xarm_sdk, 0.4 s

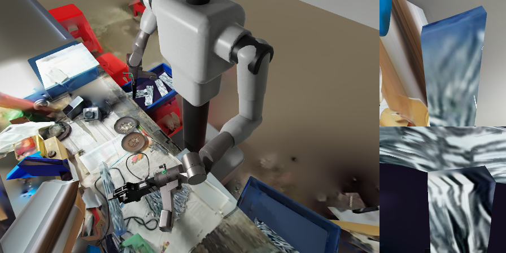R 85 -492 -85, 19 -9 -98, 46 89 1, 38. L 500 190 239, 90 -40 -19, 13 -17 98, 32. Camera 468 500 892, -40 -45 -80, -75 66 0
right.set_servo_cartesian([85.3, -492.1, -84.7, 179.5, 12.2, 152.5])
right.set_gripper_position(465)
left.set_servo_cartesian([500.3, 190.5, 239.4, 101.0, -5.6, 65.0])
left.set_gripper_position(386)

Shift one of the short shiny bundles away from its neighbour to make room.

right.set_servo_cartesian([108.5, -504.8, -83.8, 179.8, 12.3, 176.7])
right.set_gripper_position(0)
left.set_servo_cartesian([535.8, 79.7, 284.2, 104.2, 3.0, 76.0])
left.set_gripper_position(0)
